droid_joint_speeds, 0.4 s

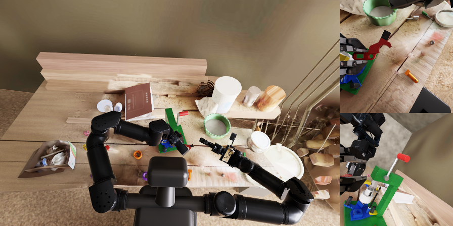R joints 86 -84 -56 -126 -122 7 33, 370 -203 282, 50 87 -2, 42 -26 -87, 28. L joints -101 26 -103 -124 21 40 -48, 368 -73 229, 12 -36 -93, -58 73 -36, 17. Camera -110 -7 1276, 56 0 -83, 4 -100 2

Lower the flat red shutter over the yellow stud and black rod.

[0.00, 0.00, 0.00, 0.00, 0.00, 0.00, 0.00, 0.75, -0.05, -0.04, 0.08, 0.10, -0.01, -0.03, -0.01, 0.98]
